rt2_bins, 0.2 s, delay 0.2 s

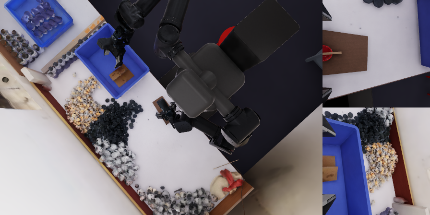R 225 -432 253, 72 8 -69, -5 -98 -18, 95. L 165 -45 30, -6 -46 -88, -99 11 0, 104. Camera 220 -10 1418, -3 -4 -100, -75 67 0

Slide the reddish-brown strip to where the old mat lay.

0 128 128 128 128 128 128 29 129 129 129 128 128 128 6
